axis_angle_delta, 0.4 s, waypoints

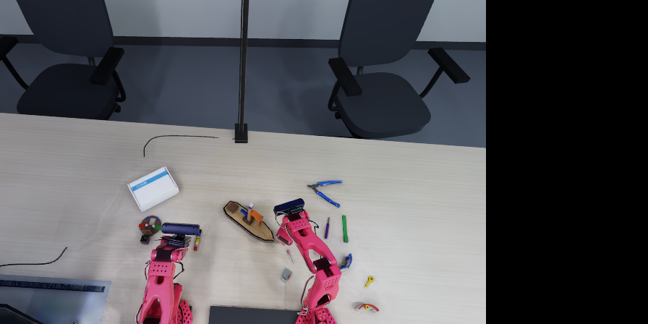R 194 -110 37, 0 -2 -100, 83 -56 1, 11. L 166 195 89, 53 2 -85, -7 -100 -6, 27. Camera -105 24 878, 57 0 -82, 4 -100 3

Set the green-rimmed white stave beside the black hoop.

right position: 0.2 0.1 1.5; rotation: -0.07 -0.16 0.98 0.8; gripper: 1.0
left position: 1.2 6.0 -2.1; rotation: 0.79 -0.56 0.26 15.0; gripper: 2.7
